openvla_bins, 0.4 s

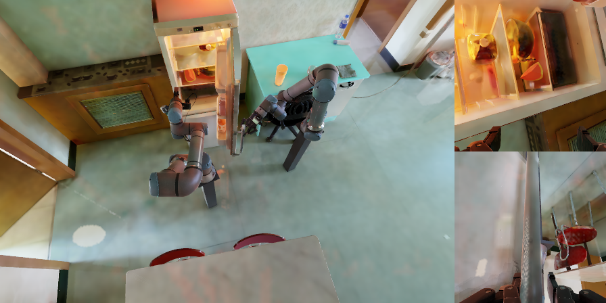R 104 -124 1653, -65 74 18, 66 66 -36, 33. L -332 -365 1566, -15 -56 81, -12 83 55, 88. Camera 1579, 0 -47 -88

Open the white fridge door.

146 125 130 128 121 118 97 134 123 134 131 132 127 255
